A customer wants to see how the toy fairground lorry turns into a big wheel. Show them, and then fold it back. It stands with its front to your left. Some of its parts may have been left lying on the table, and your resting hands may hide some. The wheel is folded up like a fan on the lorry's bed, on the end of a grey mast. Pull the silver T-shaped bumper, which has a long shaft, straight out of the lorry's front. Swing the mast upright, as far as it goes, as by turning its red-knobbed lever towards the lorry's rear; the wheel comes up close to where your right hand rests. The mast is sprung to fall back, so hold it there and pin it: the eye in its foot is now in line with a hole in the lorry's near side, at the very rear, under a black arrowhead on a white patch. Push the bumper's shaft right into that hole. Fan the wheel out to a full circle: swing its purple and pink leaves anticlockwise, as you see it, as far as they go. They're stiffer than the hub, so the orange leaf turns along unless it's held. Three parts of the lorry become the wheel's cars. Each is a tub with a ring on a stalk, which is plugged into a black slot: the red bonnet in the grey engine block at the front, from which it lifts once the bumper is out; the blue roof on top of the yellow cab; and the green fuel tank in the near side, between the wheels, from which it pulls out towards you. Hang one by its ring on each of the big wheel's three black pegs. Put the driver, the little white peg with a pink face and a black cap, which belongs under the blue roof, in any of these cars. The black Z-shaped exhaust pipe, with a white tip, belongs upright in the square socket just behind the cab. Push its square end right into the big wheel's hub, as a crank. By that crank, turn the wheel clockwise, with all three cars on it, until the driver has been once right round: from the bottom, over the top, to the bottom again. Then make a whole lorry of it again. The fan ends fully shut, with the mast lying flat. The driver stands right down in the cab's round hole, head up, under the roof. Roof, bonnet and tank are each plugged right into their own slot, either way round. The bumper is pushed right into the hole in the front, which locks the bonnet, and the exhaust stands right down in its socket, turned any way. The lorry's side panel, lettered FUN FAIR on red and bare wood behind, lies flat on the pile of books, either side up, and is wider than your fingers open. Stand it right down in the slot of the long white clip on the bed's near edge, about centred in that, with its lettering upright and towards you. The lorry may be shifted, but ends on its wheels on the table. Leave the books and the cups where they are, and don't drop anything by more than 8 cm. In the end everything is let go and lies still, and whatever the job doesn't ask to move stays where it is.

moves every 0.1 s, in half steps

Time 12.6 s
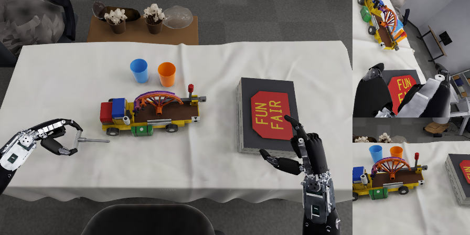C565 R566640303440522577538423552099e586666208 L423677312570571494506502600059e382634238

L529498488500504500490
L526498486
L526498486
L526498486498502498490
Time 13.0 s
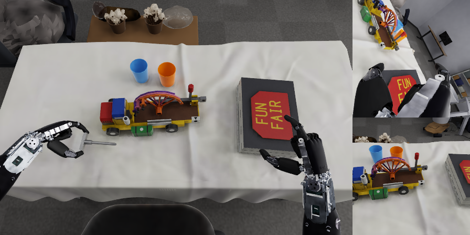C565 R566640303440522577538423552099e586666208 L428676310570571493508502600059e382634237

L527498488
L521498491
L523498491500502500490
L525500491
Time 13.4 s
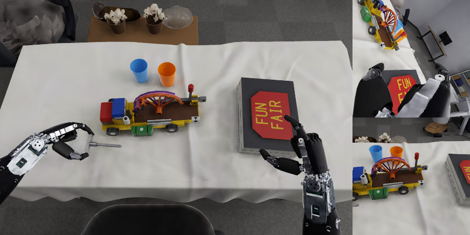C565 R566640303440522577538423552099e586666208 L433675308571570492509502600059e382634237

L529498490500504498490
L529498490
L529498490
L531498490
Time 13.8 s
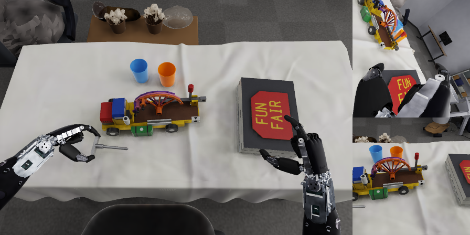C565 R566640303440522577538423552099e586666208 L438674306571570491510503599059e382635237

L531498490500502500490
L523498493
L524498495500502500490
L527498492
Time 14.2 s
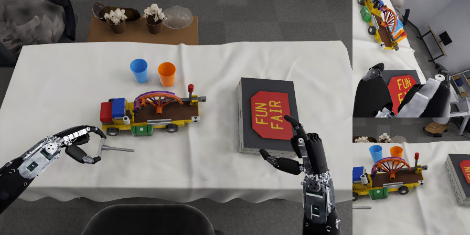C565 R566640303440522577538423552099e586666208 L443674305571570490511503599059e383636238

L531498492500504498490
L529498492
L529498492
L531498492
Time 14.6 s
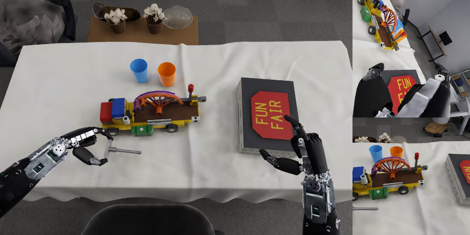C565 R566640303440522577538423552099e586666208 L449673303571570489512503599059e384637239

L531498492
L523500493500502500490
L524500495
L527500494
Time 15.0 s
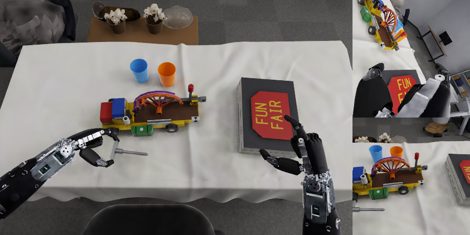C565 R566640303440522577538423552099e586666208 L454673302571570489512503599059e385639241

L531498494500504500490
L531498492
L531498492e511520507
L531500494e511522507
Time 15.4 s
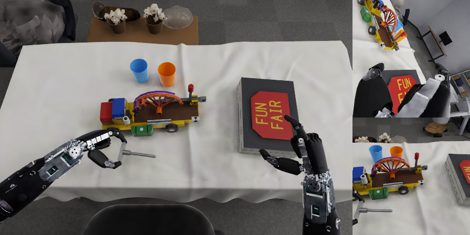C565 R566640303440522577538423552099e586666208 L460673301570570488514503599059e387642243

L531500494
L523500493
L524500495
L527502494500502500490
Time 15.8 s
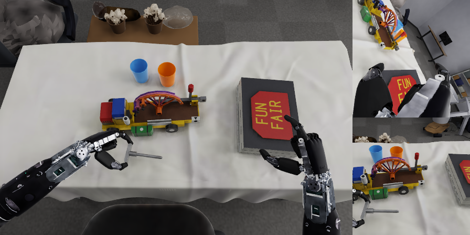C565 R566640303440522577538423552099e586666208 L465673300570570488514504599059e388645245

L531500494
L531500494
L531500494
L531500494500502500490
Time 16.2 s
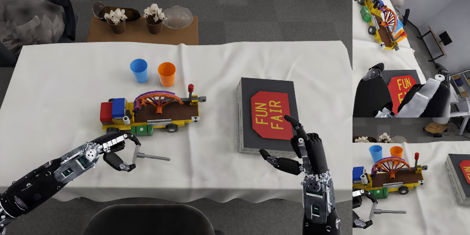C565 R566640303440522577538423552099e586666208 L471673299570570487515504599059e391647247

L531500494
L524500495
L524502495
L527504494502502500490
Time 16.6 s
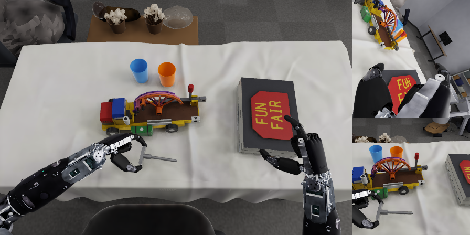C565 R566640303440522577538423552099e586666208 L476673298570570487515504599059e394649250

L531504494
L532502496
L532502496
L530504496
